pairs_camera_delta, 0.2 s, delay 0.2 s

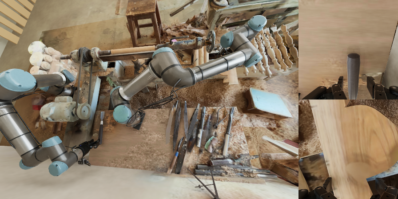R 607 -317 850, 20 23 95, -94 -24 25, 87. L -421 323 864, 16 -10 98, -98 8 17, 50. Camera 900, -18 -28 -94

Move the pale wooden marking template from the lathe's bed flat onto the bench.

R: position x=+1 y=+2 z=+3 rotation rx=+0.1 ry=+0.1 rz=+0.4 grip=-40 | L: position x=+0 y=+0 z=+0 rotation rx=-0.1 ry=+0.0 rz=+0.0 grip=-1
